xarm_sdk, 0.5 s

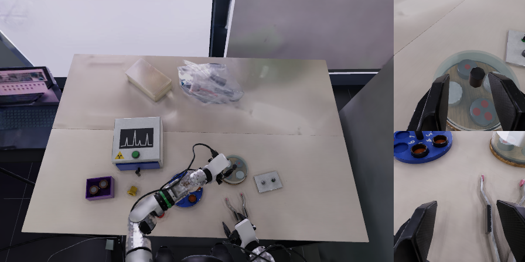R 194 -107 51, 76 44 -48, 50 -87 -1, 57. L 382 -103 74, 49 -76 -44, -83 -55 3, 36. Camera 78 15 985, 43 0 -90, 2 -100 0
right.set_servo_cartesian([194.1, -107.0, 51.2, -178.6, -61.2, 28.6])
right.set_gripper_position(596)
left.set_servo_cartesian([382.1, -102.9, 73.9, 176.1, -64.0, -52.9])
left.set_gripper_position(380)

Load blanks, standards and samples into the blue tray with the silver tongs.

right.set_servo_cartesian([197.6, -143.3, 43.3, -179.3, -61.8, 22.0])
right.set_gripper_position(609)
left.set_servo_cartesian([377.7, -110.8, 77.0, 179.1, -64.5, -57.4])
left.set_gripper_position(385)
